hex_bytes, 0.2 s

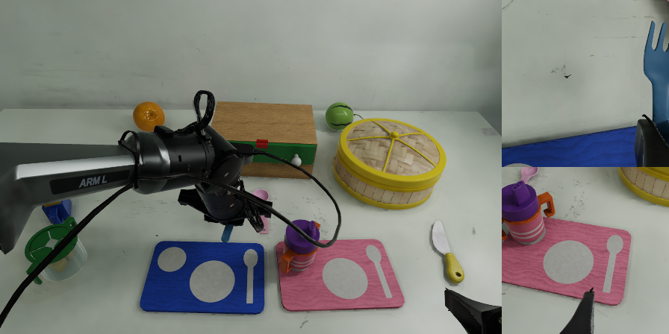R 268 350 176, -21 57 79, 97 1 26, 75. L -30 448 362, 7 93 35, 98 -1 -19, 12. Camera 520, 1 67 74, 100 -1 0

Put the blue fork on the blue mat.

8008008008008008003C961B9367B88567FA718FFF
